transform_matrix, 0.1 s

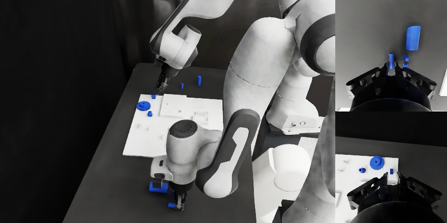R 555 -324 61, 45 5 -89, 12 -99 0, 28. L 387 237 29, 0 0 -100, 2 -100 0, 14. Camera 345 798 880, 11 -76 -64, -99 -15 0
right matrix: 0.886 0.119 0.448 0.555 0.107 -0.993 0.052 -0.324 0.451 0.002 -0.893 0.061; gripper: 0.028
left matrix: 1.000 0.020 -0.002 0.387 0.020 -1.000 -0.005 0.237 -0.002 0.005 -1.000 0.029; gripper: 0.014

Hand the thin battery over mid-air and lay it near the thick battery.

right matrix: 0.886 0.118 0.448 0.555 0.106 -0.993 0.052 -0.324 0.451 0.001 -0.893 0.053
left matrix: 1.000 0.021 -0.001 0.387 0.021 -1.000 -0.005 0.236 -0.001 0.004 -1.000 0.029; gripper: 0.000
